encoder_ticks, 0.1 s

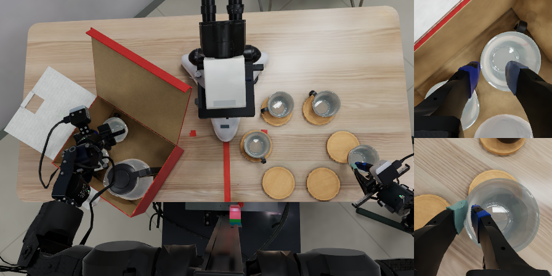R joints -1 72 -66 54 46 24 54, 187 -339 86, 62 45 -64, 59 -81 0, 5. L joints -6 -57 25 78 -68 21 33, 281 362 85, 45 15 -88, 32 -95 0, 27. Camera 143 -4 926, 14 7 -99, 1 -100 -7
2036,2868,1302,2666,2568,2317,2664,5,1975,1398,2333,2932,1269,2292,2419,27

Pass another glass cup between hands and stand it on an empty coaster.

2040,2860,1305,2642,2573,2332,2668,0,1961,1405,2333,2904,1269,2282,2422,27
